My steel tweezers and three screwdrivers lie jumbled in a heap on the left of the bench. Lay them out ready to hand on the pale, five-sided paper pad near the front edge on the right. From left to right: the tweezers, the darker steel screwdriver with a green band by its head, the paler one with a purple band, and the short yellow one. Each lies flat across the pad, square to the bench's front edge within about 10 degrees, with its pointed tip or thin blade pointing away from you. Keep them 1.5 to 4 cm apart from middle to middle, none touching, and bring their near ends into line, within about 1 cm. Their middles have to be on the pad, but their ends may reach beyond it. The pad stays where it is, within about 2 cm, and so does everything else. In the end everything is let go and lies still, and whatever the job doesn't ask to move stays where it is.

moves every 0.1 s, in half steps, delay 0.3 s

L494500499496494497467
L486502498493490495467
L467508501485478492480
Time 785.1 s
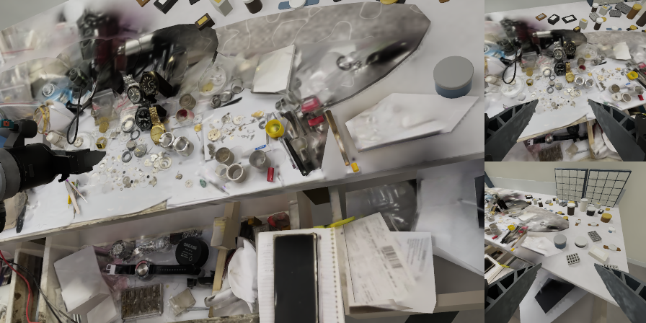C557 R544634320467561572591499542082e566551209 L365636334511585552598500480083e330573229

L453516501479468491500
L443526502477460489500e504506527
L437534501475458488500e503500531
L425548499475458494500
L431556500477456494500
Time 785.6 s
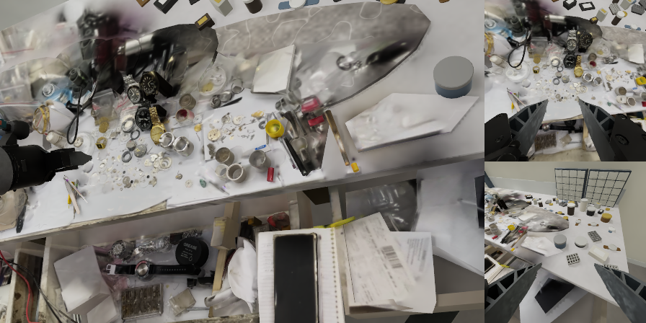C557 R544634320467561572591499542082e566551209 L358639333508591542600491499051e331575232

L438560497475454494500
L436554496477456494500
L443544502478456497500e517508549
L445540500478454501500e520504554
L457528502481464503500
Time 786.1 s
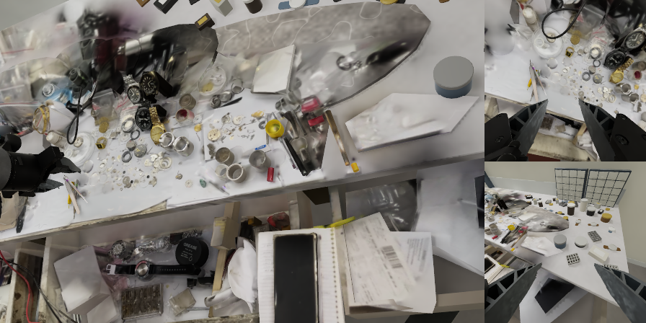C557 R544634320467561572591499542082e566551209 L341652331501598522591490541051e334579240

L469524501486470502500
L484516502492482501500
L494510501496490499500
L500504502e499488508
Le497488506
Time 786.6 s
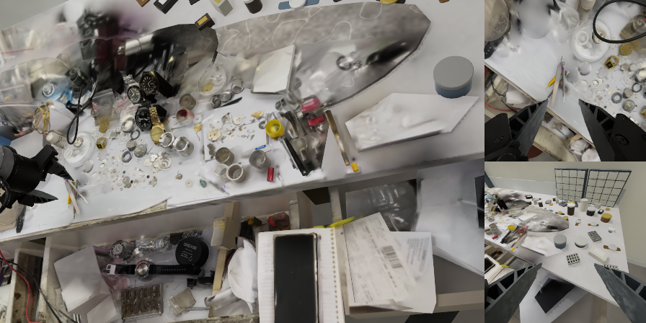C557 R544634320467561572591499542082e566551209 L329660330496600505573499569051e339582251

L496498501
L496498499
hold
hold
hold
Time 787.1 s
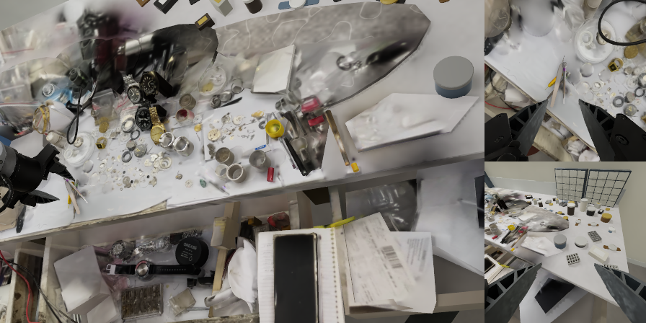C557 R544634320467561572591499542082e566551209 L329661331497600504570500571051e340581252

hold
L502512502500502500464
L502526502500504500464
L506544501500504500477
L508558499498502500495
L507548497
L507530497
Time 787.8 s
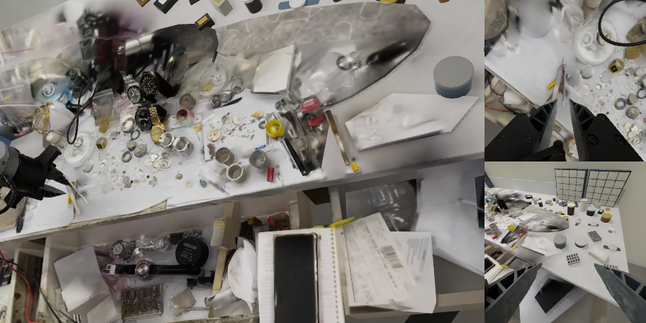C557 R544634320467561572591499542082e566551209 L328664332496600505571500570017e340582253

L502516498e499494504
L505512497e497492504
L496502497500500500485
L498498500500500500485
hold
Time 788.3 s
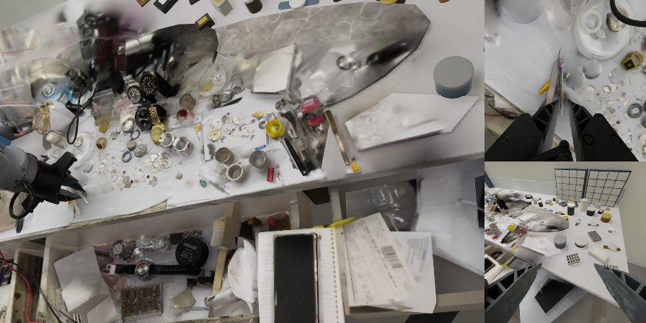C557 R544634320467561572591499542082e566551209 L330673331496600504572500569015e342584255

hold
L502496500
L502490500
L500480502
L498472502
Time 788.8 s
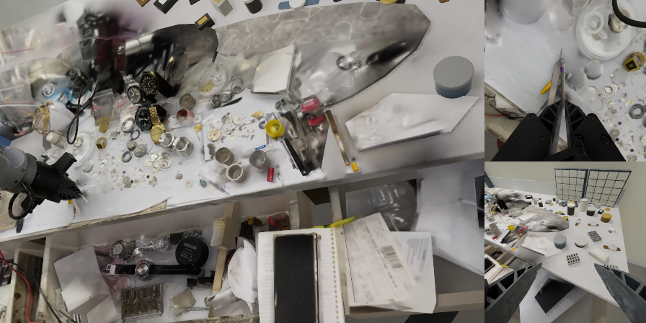C557 R544634320467561572591499542082e566551209 L329672331496600504572500570004e342583255

L497464504e485474494
L498462502e485472494
L494468501
L496478501
L498490500
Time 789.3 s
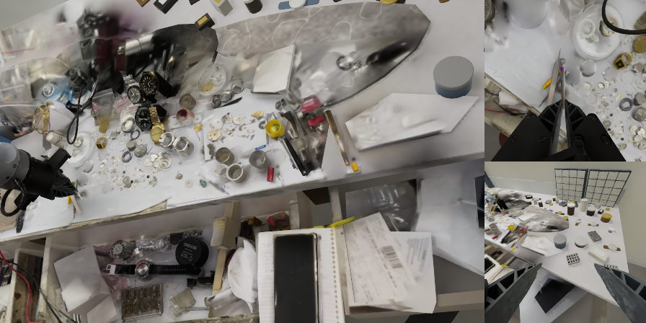C557 R544634320467561572591499542082e566551209 L330666331497600503572500570004e340580255

L498496500
hold
hold
L508492501500506500497
L518484503500514500497
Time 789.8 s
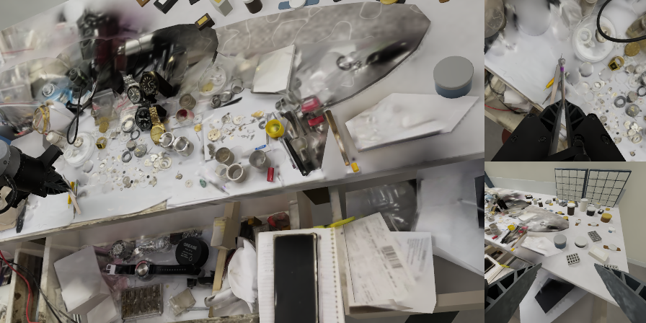C557 R544634320467561572591499542082e566551209 L329663331496600504572500569004e339578254

L540466506500530498497
L556454506501544496497
L571456509503550496497
L577466510503552496497
L586482509503554496497
L578488508502556500497
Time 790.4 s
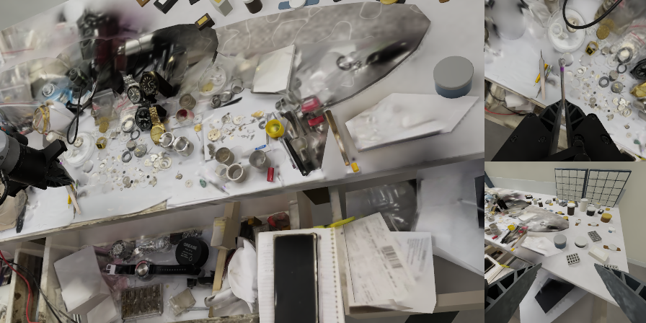C557 R544634320467561572591499542082e566551209 L339656332499600504587499549004e338575254

L574492507504556501497
L577492510504556501497
L582496508504554501497
L584496509504556499497
L586498507504556499497
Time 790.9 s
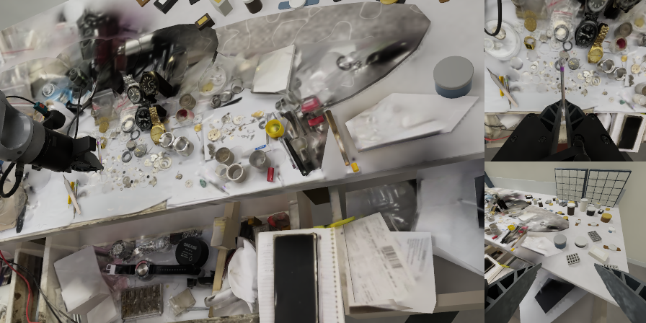C557 R544634320467561572591499542082e566551209 L362653334506600506600494498004e339560261

L586498507506554499497
L590500506507554497497
L590500507507554497497e540466544
L588500507506554499497e549458548
L580498508508554501497
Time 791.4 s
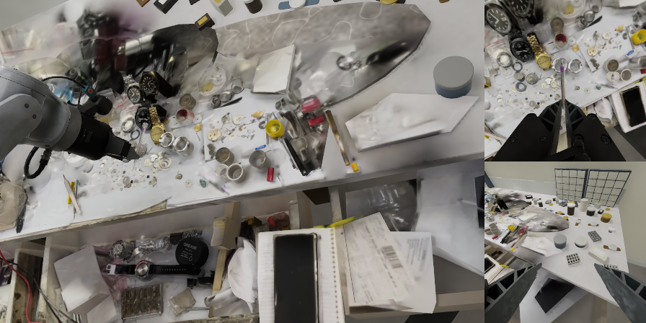C557 R544634320467561572591499542082e566551209 L381653336510599507589494454004e345555269

L584498509508554499497
L586500507510554500497
L588498507510554500497
L588500505510554500497
L586500509512554500497
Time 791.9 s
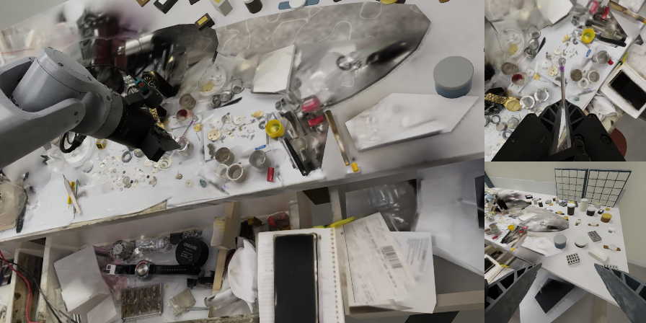C557 R544634320467561572591499542082e566551209 L403653338516598508557498418004e355549279

L584500507512552500497
L584500507512552500497
L586500507512554500497
L586500509514552500497
L586500509514552500497
